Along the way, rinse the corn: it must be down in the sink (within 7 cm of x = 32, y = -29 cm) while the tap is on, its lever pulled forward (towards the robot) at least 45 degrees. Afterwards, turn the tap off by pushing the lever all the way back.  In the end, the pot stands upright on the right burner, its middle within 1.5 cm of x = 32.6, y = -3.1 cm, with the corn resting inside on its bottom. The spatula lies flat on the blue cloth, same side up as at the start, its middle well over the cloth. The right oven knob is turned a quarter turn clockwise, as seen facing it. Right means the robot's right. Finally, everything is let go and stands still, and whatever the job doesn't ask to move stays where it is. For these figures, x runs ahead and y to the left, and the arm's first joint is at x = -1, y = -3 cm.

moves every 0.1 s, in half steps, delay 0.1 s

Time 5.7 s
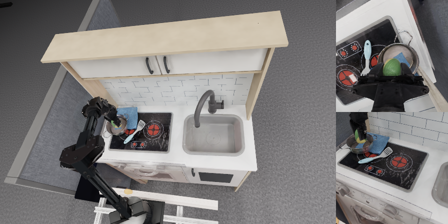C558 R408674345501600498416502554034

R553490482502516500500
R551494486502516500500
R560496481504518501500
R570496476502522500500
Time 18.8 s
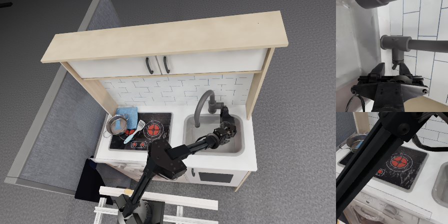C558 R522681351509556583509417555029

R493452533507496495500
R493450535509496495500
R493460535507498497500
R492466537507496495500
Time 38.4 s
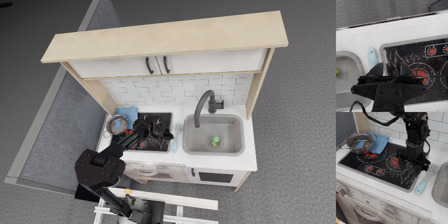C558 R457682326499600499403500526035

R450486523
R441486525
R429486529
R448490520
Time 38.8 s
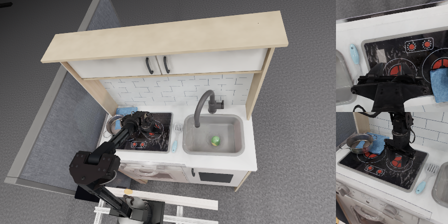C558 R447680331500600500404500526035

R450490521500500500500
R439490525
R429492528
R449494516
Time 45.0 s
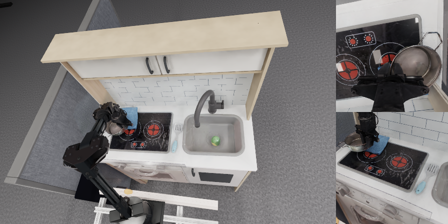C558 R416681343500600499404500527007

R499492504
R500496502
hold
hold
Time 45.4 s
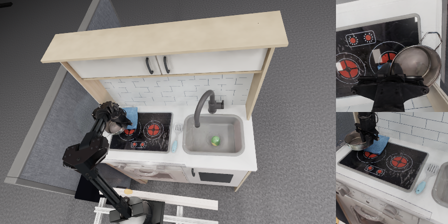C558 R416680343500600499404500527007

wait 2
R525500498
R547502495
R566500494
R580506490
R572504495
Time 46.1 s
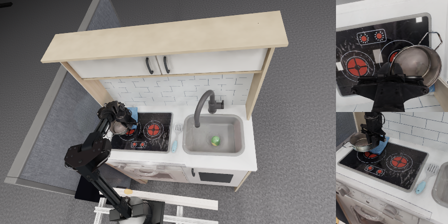C558 R424680342500600499404500526007

R570504495
R574504493
R570504493
R572506493
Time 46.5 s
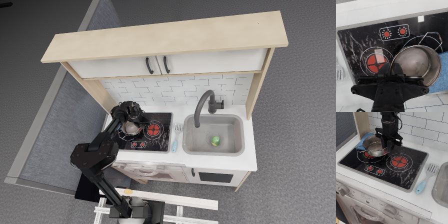C558 R438680341500600499404500527007

R572506491
R568506490
R541506494
R531512495
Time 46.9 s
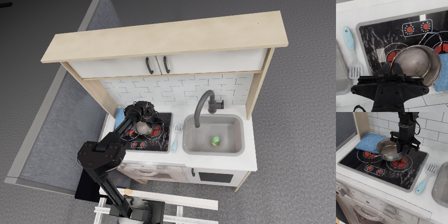C558 R450680340499600499404500528007

R531518495
R533518495
R525516494
R513520496
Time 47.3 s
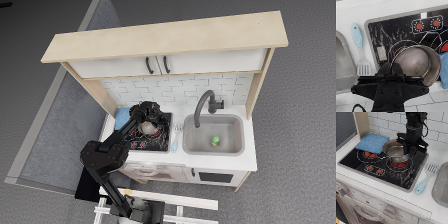C558 R455680340500600502404499528007

R507526497
R505528493
R503526492
R505526495
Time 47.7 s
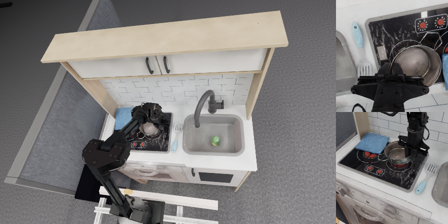C558 R456682340500600502404499528007

R505528493
R505524495
R503516494
R505512495
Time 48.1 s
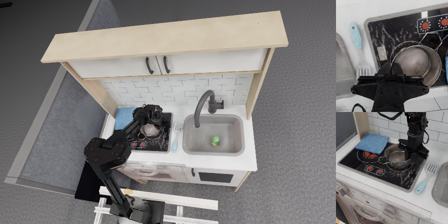C558 R456685339500600502404500528007

R505512495
R503512494
R503510496
R503508496
R502506498
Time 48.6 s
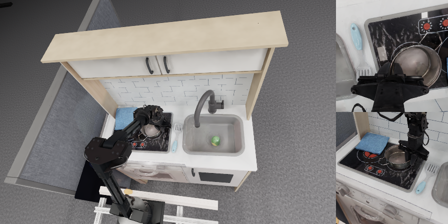C558 R456686339500600502404500527007

R502504498
R500504498
hold
R500502500498500500529
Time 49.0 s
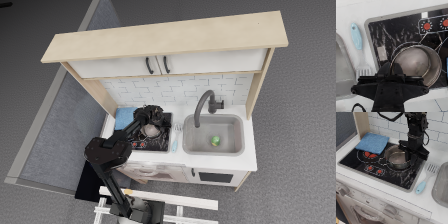C558 R456686339500600502404500527007

R502502500498500500529
R500502498500500500520
R498496502
hold
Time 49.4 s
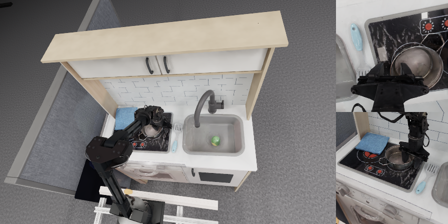C558 R457687339500600501404500528035

R498496502
hold
R500474500
R500452498500496500500
R510450487500494500500
R521454479502494500500
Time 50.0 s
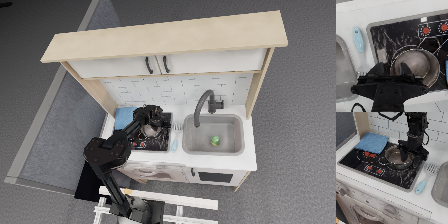C558 R456684337499600499403499526035

R535472459502496500500
R538488447502496500500
R534496451
R530498462502498498500
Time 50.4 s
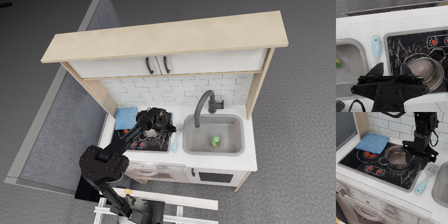C558 R463679329499600499402499521035

R525498469
R522498475
R517498480502498498500
R512506488
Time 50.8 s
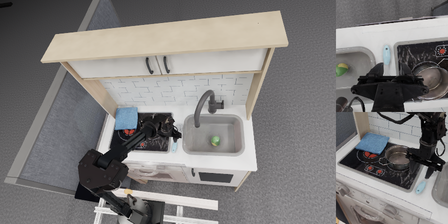C558 R467679323499600499402499520035

R509510493
R507512495
R505514497
R505514497
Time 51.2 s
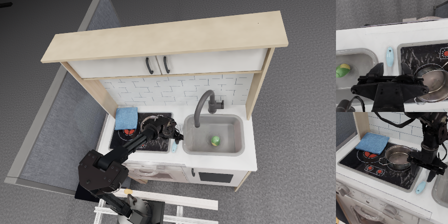C558 R469680322500600501402499519035

R505514495
R505510495
R502506498
hold
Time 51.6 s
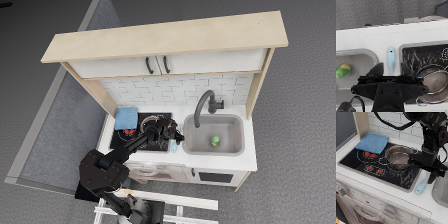C558 R469681322500600502402500519035

R500504498
hold
R502504498
hold
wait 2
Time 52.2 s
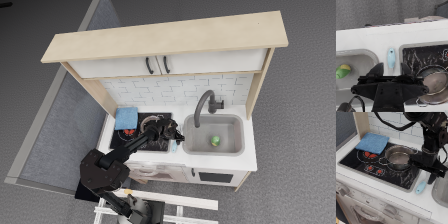C558 R469682322500600502402500519035

hold
R500514500
R502526498
R501528496
R498516498
R500512500
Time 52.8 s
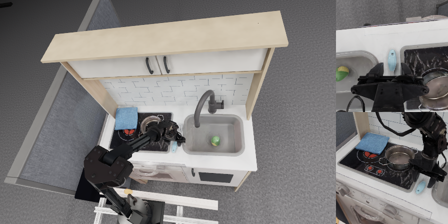C558 R470686322500600502402500519035

R500514500
R498516498
R500516498
R500516500
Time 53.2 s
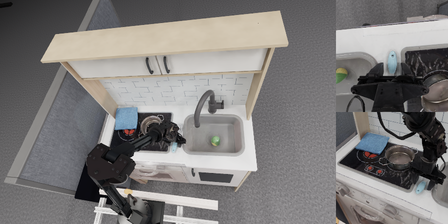C558 R470689322500600502402500519035

R500514498
R500508498
hold
hold
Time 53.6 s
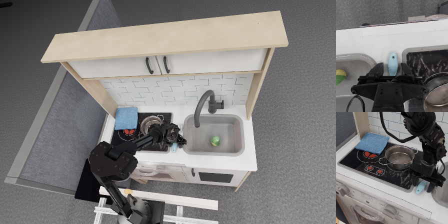C558 R470691322501600502402500519035

hold
R498500500500500502494
R498500500500500502494
R500500498498502500488
R500500500498502500488
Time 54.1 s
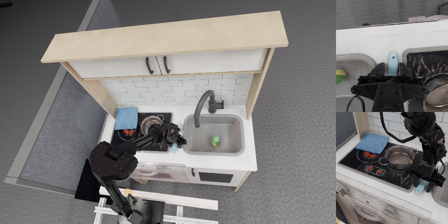C558 R470691322500600502402500518028

R498500500500500502488
R500500500500500500489
R500500500500502500490
R500500500500500500494
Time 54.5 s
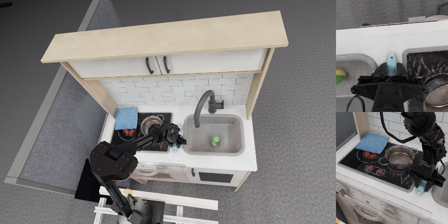C558 R470691322500600502402500518019

R500500500500500500494
R500470500500500500494
R500442500500500500504
R495428505
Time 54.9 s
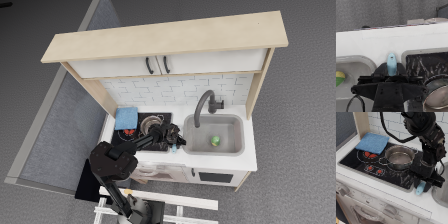C558 R469690320498600498402499518019

R496418514507500497500
R470442524
R444468534
R428486535
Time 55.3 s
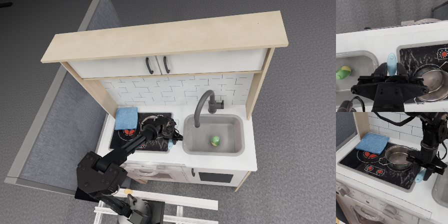C558 R466679322499600499402499521019

R427490537
R430492536
R456492524
R454494521
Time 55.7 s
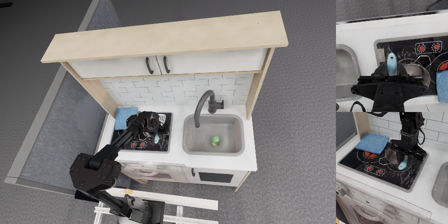C558 R454678328499600500402499519019

R439496529
R426496535
R452500521
R455500519
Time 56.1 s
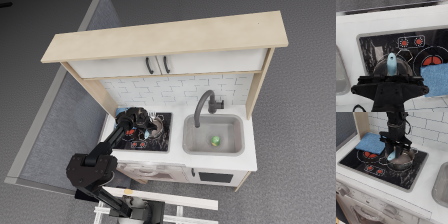C558 R443677333500600502402499519019

R441498527
R426500533
R451502517
R453500517
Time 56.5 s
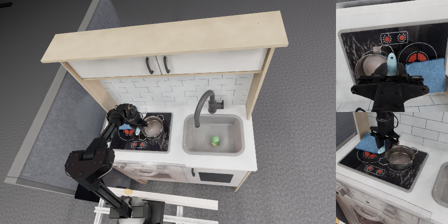C558 R432677338499600502402499518019

R439498527
R426502531
R451500519
R453502517
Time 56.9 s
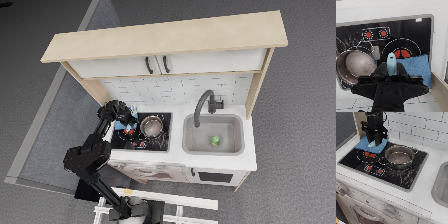C558 R423677342499600502402499519019

R442502523
R440504523
R453520513
R472530510
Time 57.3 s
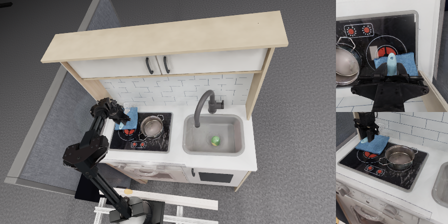C558 R414678346499600501402499519019

R481530507
R485516506
R489512504
R491514505
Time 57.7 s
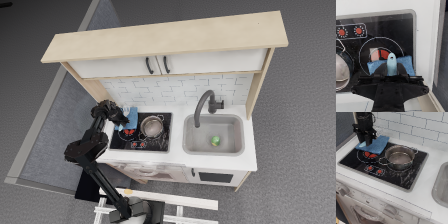C558 R411683347500600499402500519019

R491516503
R491514503
R494514501
R494514501
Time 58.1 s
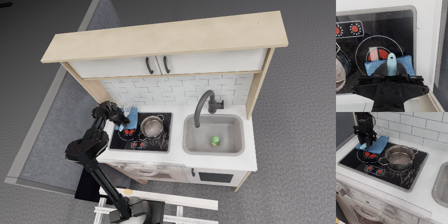C558 R411686348499600500402499519019

R494514501
R494510499
R494504499
R494500499
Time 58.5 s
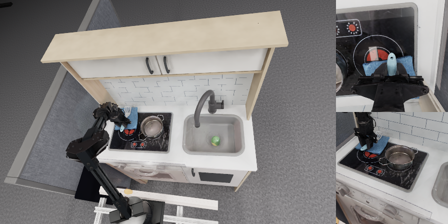C558 R411688348499600501402499519019

R494500499
R494502499
R494502499
R494500499
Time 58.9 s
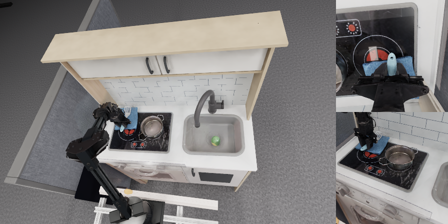C558 R411688348499600501402499519019

hold
hold
hold
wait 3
R500498500500500500535
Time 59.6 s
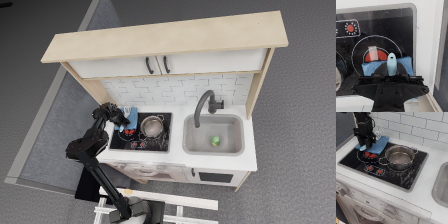C558 R410688348499600501402499519019

R500500500500500500535
R500500500500500500522
hold
hold
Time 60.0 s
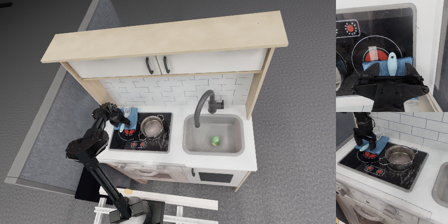C558 R410688348499600501402499519052

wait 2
R500470500500506500500
R500442500500510500500
R517440495500510500500
R531438495504510501500
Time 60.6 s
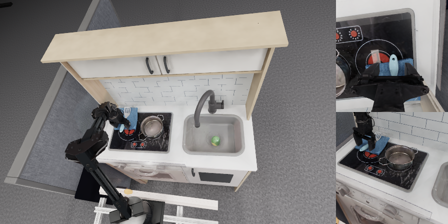C558 R411685346500600498403500523052

R551462482502512500500
R569484474500514500500
R573490475500514500500
R570490476504512501500
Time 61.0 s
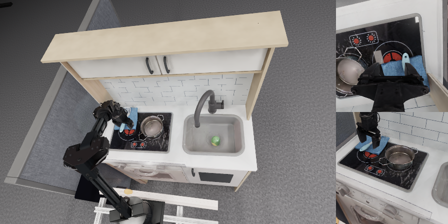C558 R419679342500600498405501531052

R573490475504512501500
R575492473502512500500
R551490486502508500500
R551492484502508500500
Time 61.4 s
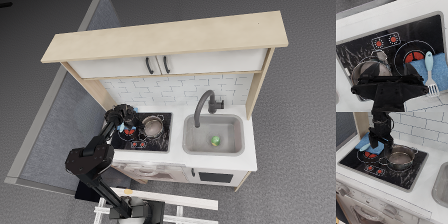C558 R432679337500600498408501539052

R562492477504508501500
R573492473504514501500
R551490484502510500500
R549492483502508500500
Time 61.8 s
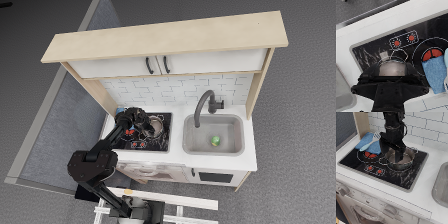C558 R443679333499600498410500545052

R562494477502508498500
R575494471502512498500
R551494482502510500500
R551492482502508500500
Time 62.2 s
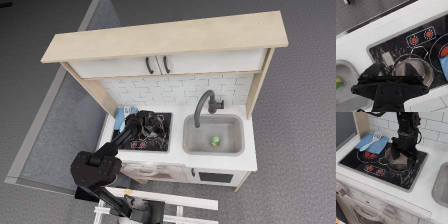C558 R454679328499600498413500550052

R563492473502508498500
R574494469502514498500
R552494480504510499500
R552494480502508498500
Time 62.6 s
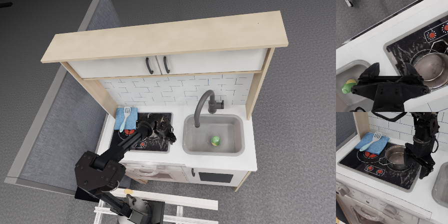C558 R464679324499600499417500556052

R563494475502508498500
R575494471502514500500
R554494480500510500500
R555494486500508498500
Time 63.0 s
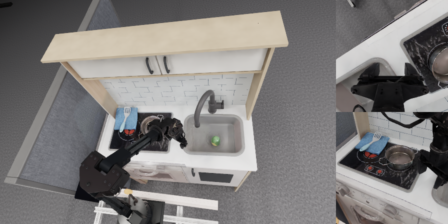C558 R476678319500600501422499562052

R567496484500508498500
R578498478500512500500
R553500482500508502500
R552500490498508502500
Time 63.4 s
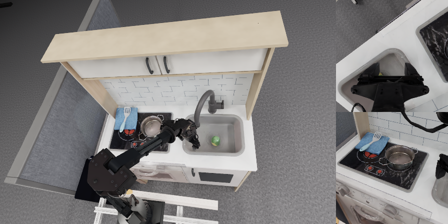C558 R487677317501600502425499566052

R565500496498510502500
R578502496500512500500
R571512511500512500500
R561520528498512502500
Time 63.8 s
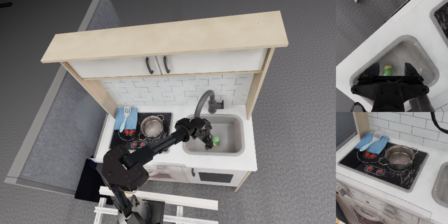C558 R501678319502600503430499572052

R551524534498512502500
R540528532498510502500
R530530527498508502500
R523526522498506502500
